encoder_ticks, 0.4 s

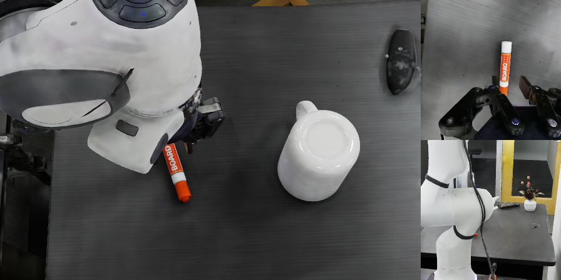R joints 18 9 -11 -149 0 159 82, 439 49 61, 0 0 -100, 97 24 0, 42. Camera 468 -200 760, 3 35 -94, 100 -7 1
2252,2154,1921,354,2048,3852,2977,42

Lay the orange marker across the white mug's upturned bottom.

2251,2198,1931,361,2066,3889,2967,41
